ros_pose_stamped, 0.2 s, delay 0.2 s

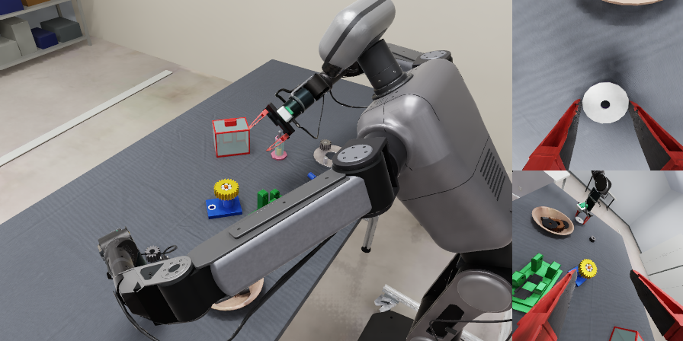R 384 -30 241, 31 88 -37, 80 -3 60, 77. L 386 465 30, -8 -13 -99, -85 53 0, 62. Camera -140 808 906, 42 -66 -63, -84 -54 0
right_pose: {position: {x: 0.3841, y: -0.0301, z: 0.2415}, orientation: {x: -0.470, y: -0.681, z: -0.542, w: 0.148}}
right_gripper: {position: 0.0773}
left_pose: {position: {x: 0.3860, y: 0.4652, z: 0.0301}, orientation: {x: 0.481, y: -0.873, z: 0.036, w: 0.065}}
left_gripper: {position: 0.0622}

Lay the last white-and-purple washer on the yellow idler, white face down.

right_pose: {position: {x: 0.3595, y: -0.0328, z: 0.2605}, orientation: {x: -0.438, y: -0.685, z: -0.565, w: 0.141}}
right_gripper: {position: 0.0780}
left_pose: {position: {x: 0.3861, y: 0.4652, z: 0.0303}, orientation: {x: 0.481, y: -0.873, z: 0.036, w: 0.065}}
left_gripper: {position: 0.0217}
